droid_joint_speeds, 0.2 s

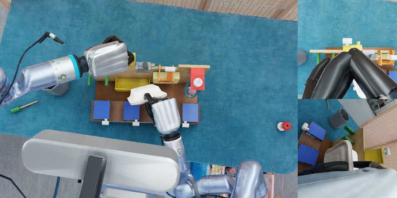R joints 43 -103 9 -107 -80 92 -43, 365 -4 279, 33 82 -46, 63 17 76, 6, tips -10 97 100, -33 106 139, -35 76 91, -47 74 74, -60 69 60. L joints -85 -26 -5 -96 124 36 -17, 463 95 428, 42 5 -90, 13 -99 0, 54, tips 12 88 129, 30 128 149, 31 83 91, 43 85 73, 56 79 58. Camera 228 -37 1107, 17 3 -98, 16 -99 0

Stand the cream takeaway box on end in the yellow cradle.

[0.39, -0.61, 0.42, 0.45, 0.25, -0.08, -0.50, 1.00, 0.000, 0.000, 0.000, 0.000, 0.000, 0.000, 0.000, 0.000, 0.000, 0.000, 0.000, 0.000, 0.000, 0.000, 0.000, 0.00, 0.00, 0.00, 0.00, 0.00, 0.00, 0.00, 0.50, 0.000, 0.000, 0.000, 0.000, 0.000, 0.000, 0.000, 0.000, 0.000, 0.000, 0.000, 0.000, 0.000, 0.000, 0.000]
